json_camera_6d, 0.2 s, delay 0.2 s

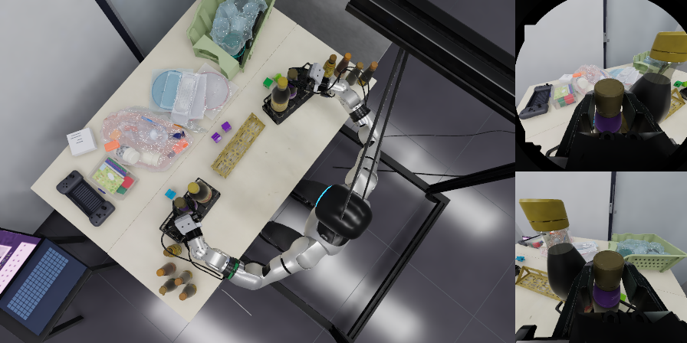R 110 -327 1254, -94 -31 14, 33 -93 14, 34. L -248 95 1186, -43 -86 26, 90 -43 6, 34. Camera 1410, 0 -16 -99
{"right": {"position": [0.110, -0.327, 1.254], "rotation": [-0.091, -0.180, -0.980, 0.332, -0.933, 0.141], "gripper": 0.034}, "left": {"position": [-0.248, 0.095, 1.186], "rotation": [-0.064, -0.262, -0.963, 0.900, -0.432, 0.057], "gripper": 0.034}}

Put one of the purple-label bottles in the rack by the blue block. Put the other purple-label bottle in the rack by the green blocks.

{"right": {"position": [0.107, -0.327, 1.252], "rotation": [-0.078, -0.178, -0.981, 0.329, -0.933, 0.143], "gripper": 0.000}, "left": {"position": [-0.247, 0.092, 1.187], "rotation": [-0.058, -0.257, -0.965, 0.903, -0.426, 0.059], "gripper": 0.000}}
